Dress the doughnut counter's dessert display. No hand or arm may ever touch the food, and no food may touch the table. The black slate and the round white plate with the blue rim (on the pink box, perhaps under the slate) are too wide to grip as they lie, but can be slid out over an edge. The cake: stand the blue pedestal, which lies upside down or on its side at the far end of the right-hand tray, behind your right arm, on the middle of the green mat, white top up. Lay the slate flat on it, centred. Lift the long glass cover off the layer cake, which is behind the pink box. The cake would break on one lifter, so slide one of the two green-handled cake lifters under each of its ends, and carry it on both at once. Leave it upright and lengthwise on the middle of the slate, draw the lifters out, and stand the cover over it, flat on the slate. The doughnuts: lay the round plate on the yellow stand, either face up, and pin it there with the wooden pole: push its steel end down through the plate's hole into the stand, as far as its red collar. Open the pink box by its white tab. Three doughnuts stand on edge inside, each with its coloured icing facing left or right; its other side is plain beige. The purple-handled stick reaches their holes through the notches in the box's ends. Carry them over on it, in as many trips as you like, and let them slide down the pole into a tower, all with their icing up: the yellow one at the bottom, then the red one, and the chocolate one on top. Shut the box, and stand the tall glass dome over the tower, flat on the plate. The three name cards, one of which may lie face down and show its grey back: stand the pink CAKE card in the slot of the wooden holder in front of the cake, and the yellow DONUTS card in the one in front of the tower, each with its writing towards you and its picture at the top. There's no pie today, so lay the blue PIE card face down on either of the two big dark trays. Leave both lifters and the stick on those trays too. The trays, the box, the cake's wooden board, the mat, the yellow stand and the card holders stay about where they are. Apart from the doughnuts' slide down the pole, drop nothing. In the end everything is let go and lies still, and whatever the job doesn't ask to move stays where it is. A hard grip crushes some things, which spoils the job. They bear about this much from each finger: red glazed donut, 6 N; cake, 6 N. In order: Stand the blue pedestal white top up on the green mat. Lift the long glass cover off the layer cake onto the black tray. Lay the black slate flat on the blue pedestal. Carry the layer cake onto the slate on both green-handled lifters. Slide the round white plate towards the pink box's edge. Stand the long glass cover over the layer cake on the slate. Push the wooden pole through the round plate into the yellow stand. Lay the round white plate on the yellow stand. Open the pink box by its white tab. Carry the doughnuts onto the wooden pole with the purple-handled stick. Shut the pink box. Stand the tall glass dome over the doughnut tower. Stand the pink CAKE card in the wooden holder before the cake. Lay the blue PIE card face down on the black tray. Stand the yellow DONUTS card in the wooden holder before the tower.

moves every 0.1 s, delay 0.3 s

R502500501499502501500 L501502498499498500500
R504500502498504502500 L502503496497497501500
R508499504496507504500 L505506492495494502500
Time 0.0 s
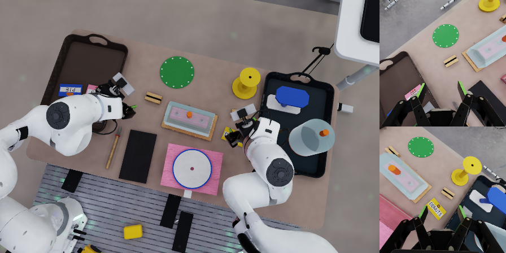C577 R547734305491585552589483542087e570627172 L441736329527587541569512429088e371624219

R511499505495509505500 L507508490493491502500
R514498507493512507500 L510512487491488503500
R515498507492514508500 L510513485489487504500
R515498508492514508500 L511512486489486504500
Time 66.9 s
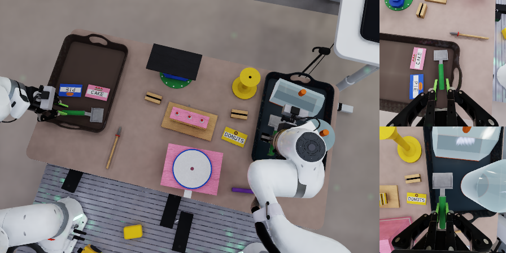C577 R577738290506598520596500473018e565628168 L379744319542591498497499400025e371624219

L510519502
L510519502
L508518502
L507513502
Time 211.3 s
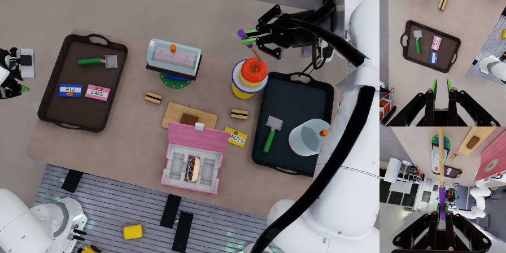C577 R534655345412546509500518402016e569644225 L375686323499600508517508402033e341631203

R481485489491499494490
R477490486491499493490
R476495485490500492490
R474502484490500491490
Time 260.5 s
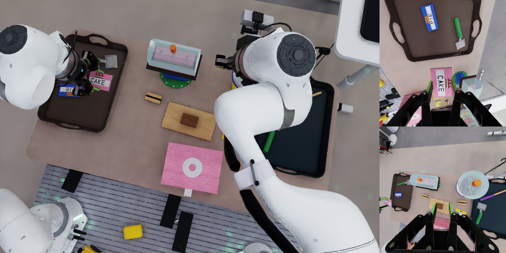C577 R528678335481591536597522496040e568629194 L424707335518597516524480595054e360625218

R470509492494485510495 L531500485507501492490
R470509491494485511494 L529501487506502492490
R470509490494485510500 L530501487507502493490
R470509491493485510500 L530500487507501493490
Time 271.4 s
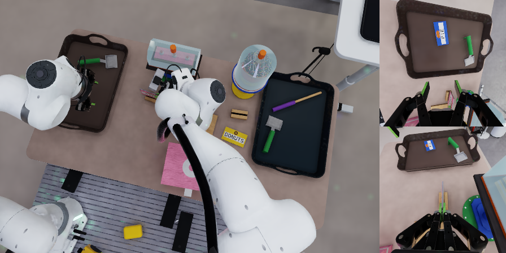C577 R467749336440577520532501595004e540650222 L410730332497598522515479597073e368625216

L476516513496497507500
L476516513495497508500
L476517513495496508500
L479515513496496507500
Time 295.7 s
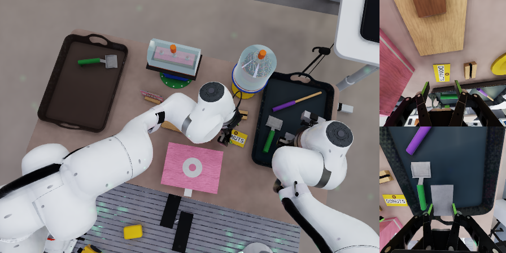C577 R593749282497600499593502463054e573627179 L542751298531594486538501592073e426654246

R500515501
R500513502
R500505502
R499504501
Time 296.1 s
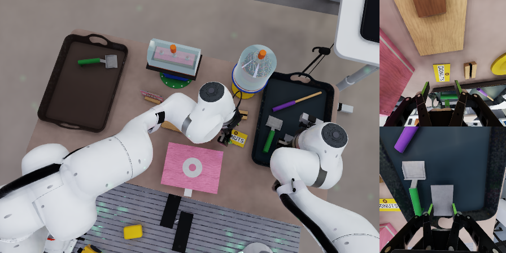C577 R594756282499600498593500462054e573627183 L542751298531594486538501592073e426654246

R499505501
R499508501
R499508501
R499506501
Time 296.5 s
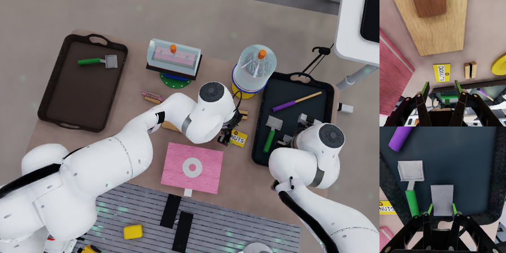C577 R594759282499600498592500462054e574628186 L542751298531594486538501592073e426654246

R499505501
R499503501
R499502501
R499502501
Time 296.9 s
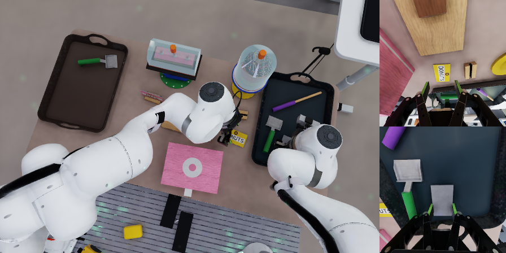C577 R594762282499600498592500462054e574628187 L542751298531594486538501592073e426654246

R499502501
R499502501
R499502501
R499502501
R499502501
R499503501500501500522 L501503500
R499504502500501500522 L502506499
R499504502500500500522 L505512499
R499503501500500500515 L507517498
R500495500500500500506 L509519498
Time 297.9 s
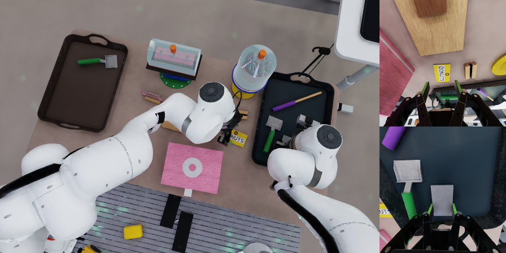C577 R594762282499600499592500461058e574628188 L542752298531594486538501592073e427654246

R500487500 L509518497
R500474500 L507513498
R500465499 L506509499
R500474499 L504504500
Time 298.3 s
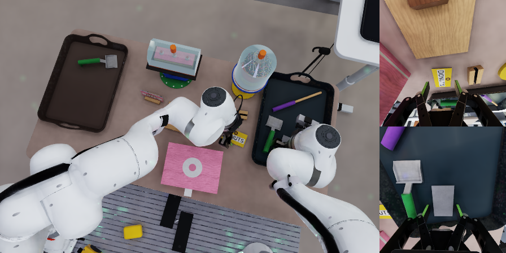C577 R594762283499600499592500462076e574628188 L544759297531594487538501592073e429657246

R500476499 L503503500
R500473500 L502503499
R500474500 L502502499
R499481497 L502501500
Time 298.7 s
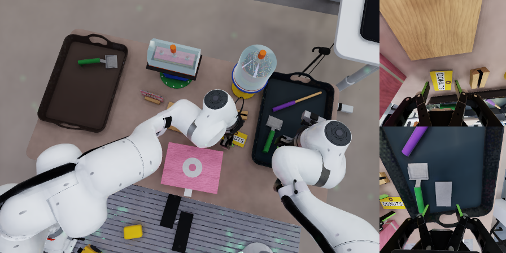C577 R594751283499600499592500462076e573627181 L546762297531594487538501592073e431659247

R500490499 L502500500
R500492500 L502500500500500499460
R500495499 L501501500500500499460
L501501500500500500460
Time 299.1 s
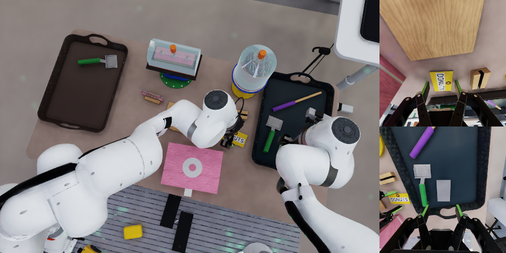C577 R594742283499600499592500462076e572627176 L546762297531594487538501592073e431660247

L500501500500500500460
L500500500500500500460
L500500500500500500460
L500500500500500500460
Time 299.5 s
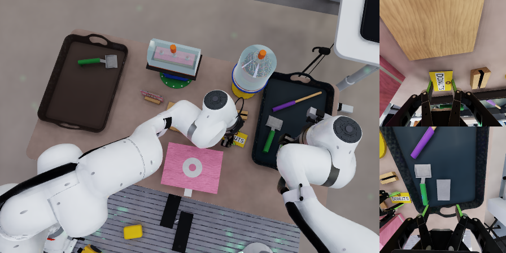C577 R594741282499600498592500462076e572627175 L546763297532594487538500592054e431660247

hold
L500498500
L500497500
L500490500
L499484500
L499475500
L498473500
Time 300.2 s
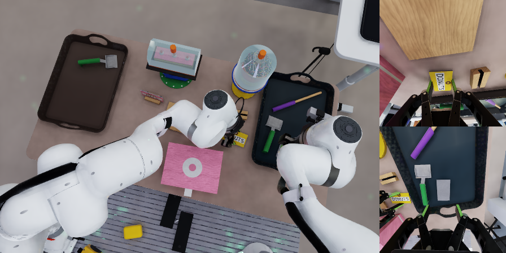C577 R594741283499600499592500461076e572627175 L546762297532594487538500592054e431660247

L499479499
L499485499
L500488500
L499487500
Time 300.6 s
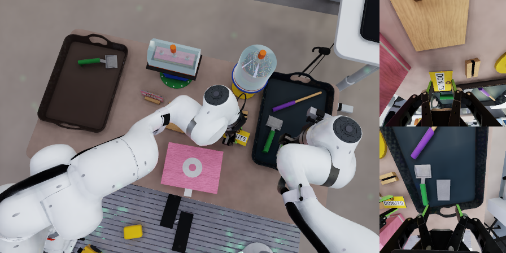C577 R594741283499600499592500461076e572627175 L546752297532594486538500592054e429656246

L498488500
L499491500
L500494500
L500493500
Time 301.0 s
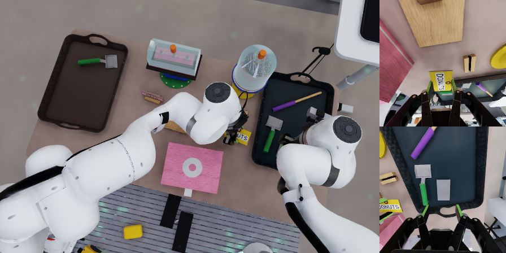C577 R594741283499600499592500461076e572627175 L546747297532594486538500592054e428655245

L499493500
L499491500
L499494499
L499497499
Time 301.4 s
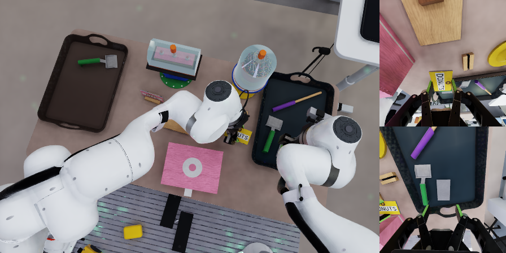C577 R594741283499600499592500461076e572627175 L547745297532594486538500592054e427654245

hold
hold
hold
hold
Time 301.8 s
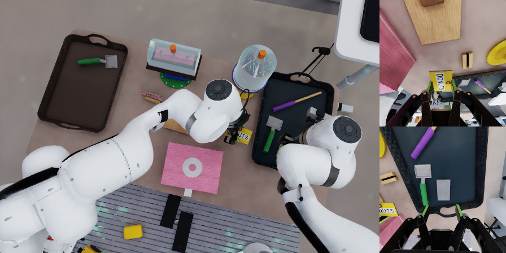C577 R594741283499600499592500461076e572627175 L547743297532594486538500592054e427654245

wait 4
R497498501501499501500 L498497501502501500490
R494496502502498503500 L495494501504502500490
R488493504505495507500 L490487502507504499490
R484491505507493509500 L487484503510505498490
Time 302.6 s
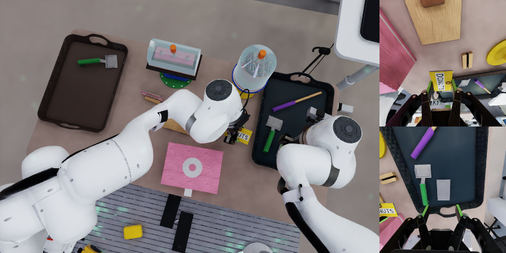C577 R594740283499600499592500462076e572627175 L546743297531594487539500592054e426653244

R479489506509492511491 L482479504513507498490
R476487507509491512491 L480477503514508499490
R476487508510490513490 L479475504515508499490
R477487508510490513500 L480476505515509498490
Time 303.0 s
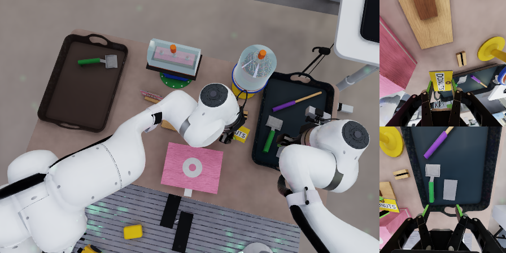C577 R589737284489599506595512470075e573627171 L542736298532595496545488589054e422647241

R476487508510490514493 L480477504515509498490
R476486508509490513500 L480477504515508498490
R476486508509490513493 L480475504515508498490
R476485508510491513500 L480476504515508498490
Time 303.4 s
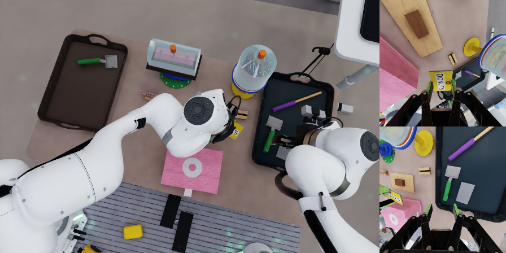C577 R578731287470594516594533487063e575628166 L534726300535593512555469577054e411638235

R477485508510491513492 L479476505515508499490
R477485508510490513500 L480476504515508499490
R476485509509490513493 L483478503513507498490
R478486510509491513500 L485481503511506498490
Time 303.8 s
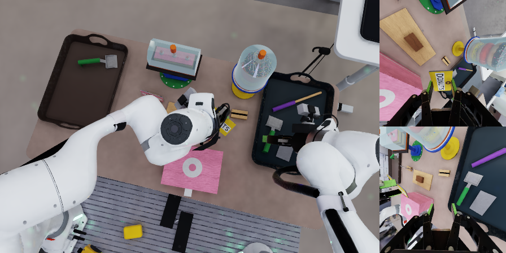C577 R568725290450584522586550506055e579628165 L525715302539588528564452561054e399631231

R478487509509490513492 L490488503508505499490
R477486509510490513500 L494491502506503499490
R478485510510491513492 L499497501
R478485510510491513500 L500499500
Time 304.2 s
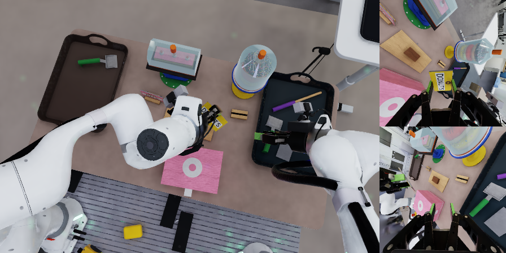C577 R558719292432569523573564526047e582628167 L518706303544581539568442544054e388627230

R478486510509490512493
R479487510509490512500
R480487510509492512493
R484490508508494510495
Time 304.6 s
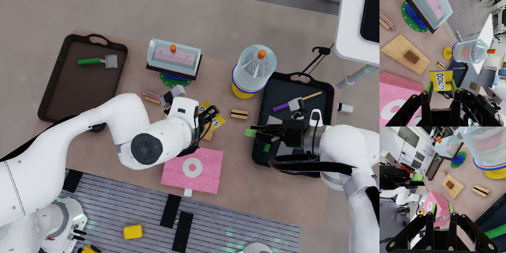C577 R548712295417551521554571545038e583628173 L517705304545579541569440541054e386627229

R488492506506495507500
R493495505503497504500
R495496505503497504500
R494496504503497504500
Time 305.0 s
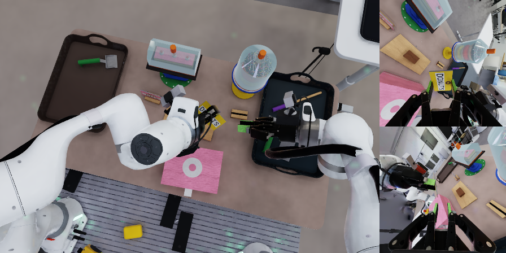C577 R540707297408536516538572557030e582628181 L517704304545579541568440541054e386627229

R494496505503497504500
R495497506503498503500
R496496504503498503500
R495497504503498503500
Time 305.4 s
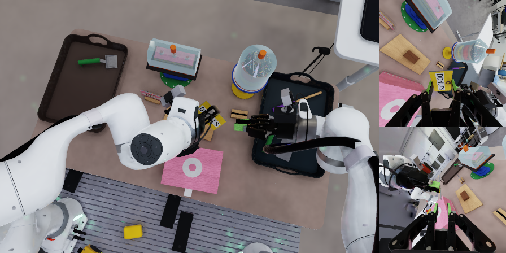C577 R536705298405529511530572563030e580628185 L517704304545579541568439541054e386627229

R494497504502498503500
R497499504
R500500503
R501500502
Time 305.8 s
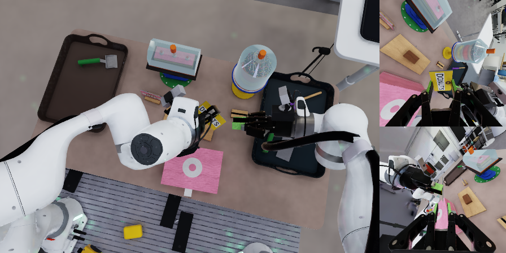C577 R534703299403524509524571567030e579629188 L517704304545579541568439541054e386627229

R500500502
hold
hold
hold
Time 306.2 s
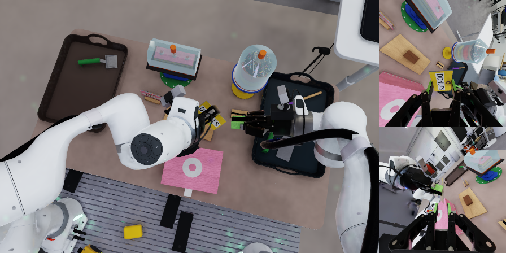C577 R533703299403524508523571567030e578629190 L517704304545579541568439541054e386627229

R498501502
R495501502500500501500
R489502502
R486502502
R485502502499500500500
R487502502
R489502501
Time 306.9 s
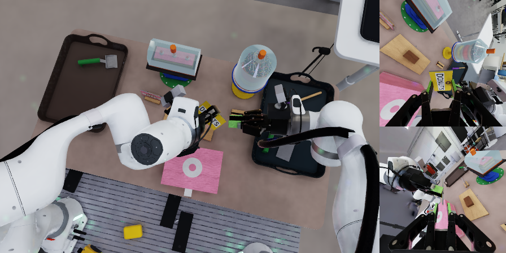C577 R530703300403523508522571567030e578629191 L517704304545579541568439541054e386627229

R494502501
R495501501
R495501501
R492502500
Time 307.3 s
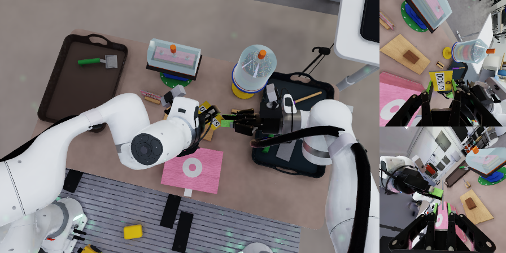C577 R525704301403523508522571566030e577629191 L517704304545579541568439541054e386627229

R494502500
R496502501
R496501501
R496501500
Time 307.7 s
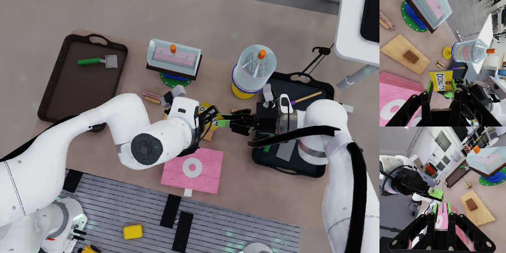C577 R523705301403523508522571566030e576629192 L517704304545579541568439541054e386627229

hold
R501500500500501501470
R501500500500501501470
R501500499500500500474
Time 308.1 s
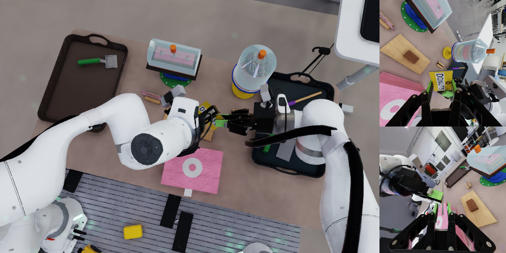C577 R521705301403523508522571566030e576629192 L517704304545579541568439541054e386627229

R500499499500500500483
R500499499500500500493
hold
hold
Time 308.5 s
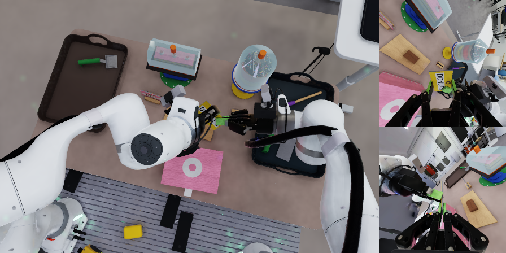C577 R521705301403522509522571566006e576629192 L517704304545579541568439541054e386627229

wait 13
L500500501500500500519
L500500501500500500519
L500500500500500500519
R501502501 L501500499500500500512
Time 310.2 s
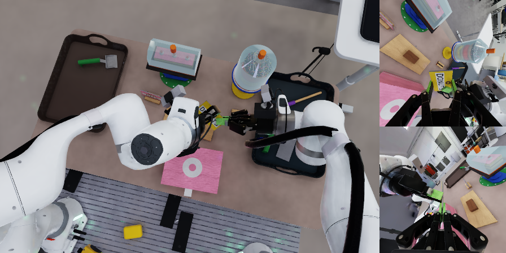C577 R522705301403522509522572566004e576629191 L517704304546579541568439541054e386627229

R501502502 L500497497
R500501502 L498495497
R500501502 L493487493
L489481489
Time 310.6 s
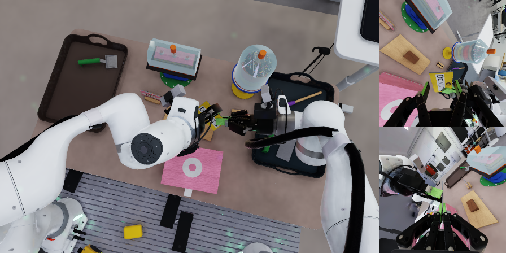C577 R521705301403522509522572566004e576629191 L517704304545579541569440541073e385627229

L486478487
L485479488
L489485491
L493490493
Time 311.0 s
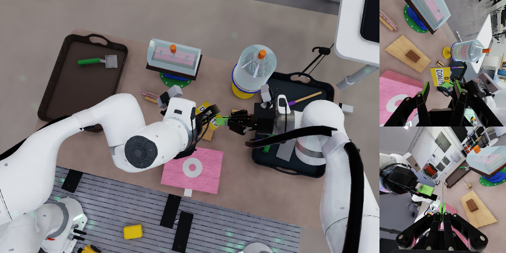C577 R521705301403522509522572566004e576629192 L515698301545579541568439541073e381626228

L497496497
L499499498
hold
hold
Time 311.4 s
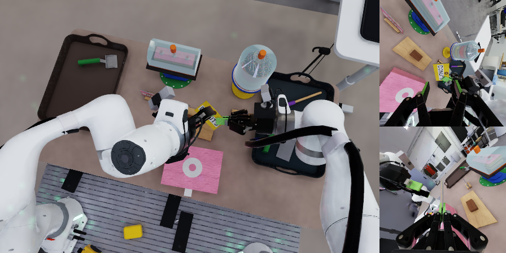C577 R521705301403522509522572566004e576629192 L511693298545579541568440541073e374625227

R503502501501499499496 L495500500
R505505502503498497496 L492499501499500501500
R511511504505497494496 L484498505498500502500
R514514506507496492496 L479497507498500502500
R519518509509495489496 L472498508497501502500
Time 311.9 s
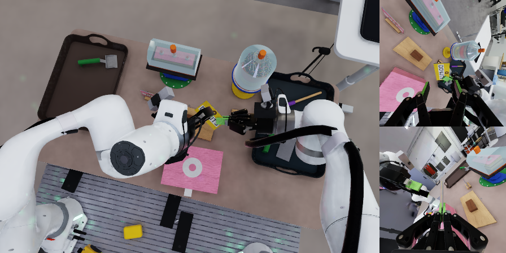C577 R522706302403523508522570568004e576629192 L510693298545579541569440541073e373625227

R521521510511494488496 L469498507497501503500
R522522511511494487496 L468497509496500503500
R522522510511494488496 L469496508497500503500
R521520510511494487496 L469498508497501503500
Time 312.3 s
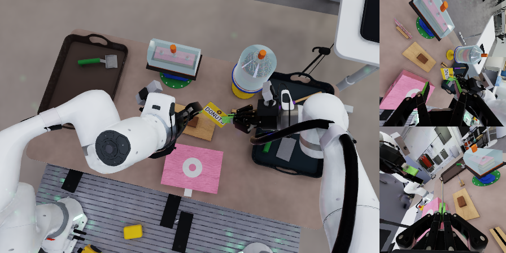C577 R528712305406534506526558577004e574630197 L500692301542582539571444543073e367625227

R521521510511494487496 L469498508497501503500
R521521510511494487496 L469497509496501503500
R521521510511494488496 L469497509496500503500
R522521511511495488496 L469497509497500503500
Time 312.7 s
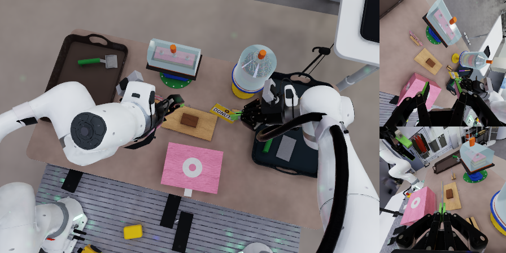C577 R537721309414550505527538588004e572631201 L486690305538586535573449545073e358626226

R522521511512495488496 L469497508497501504500
R522521510512494488496 L469497508497501503500
R521521510511494488496 L469497509497500503500
R518523509509495489496 L469497508497500503500
